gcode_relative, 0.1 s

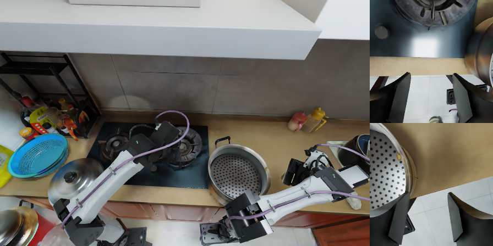R 140 -494 244, 62 -22 -75, -40 -92 -6, 58. L 254 0 263, 53 -18 -83, -4 -98 19, 61. Camera -75 -40 873, 65 -4 -76, -6 -100 1

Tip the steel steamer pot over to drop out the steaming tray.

T1 G91 G1 X7.0 Y7.8 Z-10.3 A0.2 B0.2 C2.5 S56.7
T2 G91 G1 X3.1 Y22.0 Z7.6 A-0.3 B-0.6 C-0.7 S62.3
